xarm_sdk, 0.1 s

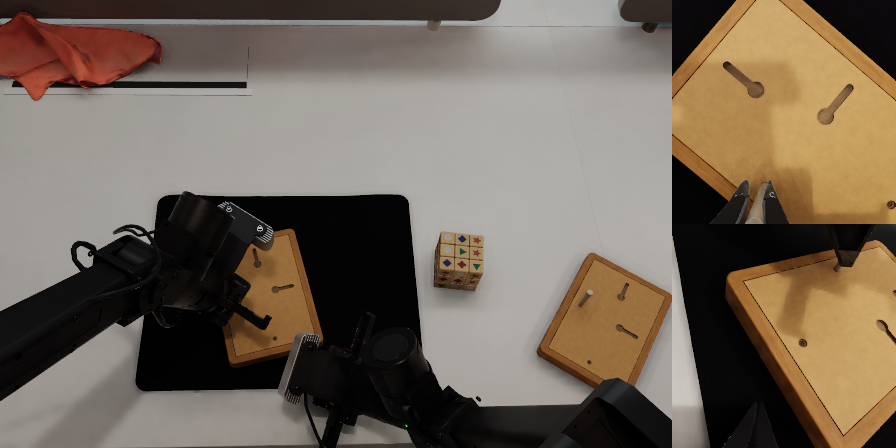R 280 -13 15, 43 70 -57, 90 -32 29, 0. L 371 82 47, 33 -24 -91, -58 -81 0, 10. Camera 3 -23 857, 50 -4 -87, -2 -100 3
right.set_servo_cartesian([280.5, -13.1, 14.9, 153.0, -50.3, 92.0])
right.set_gripper_position(0)
left.set_servo_cartesian([371.0, 81.8, 47.0, 179.9, -24.2, -35.5])
left.set_gripper_position(94)

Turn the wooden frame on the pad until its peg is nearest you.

right.set_servo_cartesian([285.6, -12.9, 14.9, 152.2, -50.4, 92.3])
left.set_servo_cartesian([372.0, 81.8, 44.3, 180.0, -24.3, -35.1])
left.set_gripper_position(0)
